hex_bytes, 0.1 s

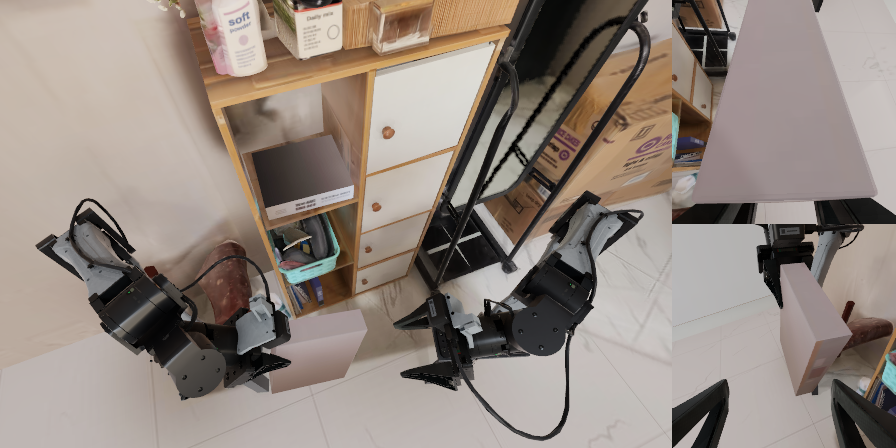R 101 553 123, -95 30 -8, -3 17 98, 75. L -103 592 129, 71 70 8, 25 -15 -96, 40. Camera 1392, -1 84 54, 100 2 0

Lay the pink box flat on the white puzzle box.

8008008008008008003A68528507C9795835832FFF
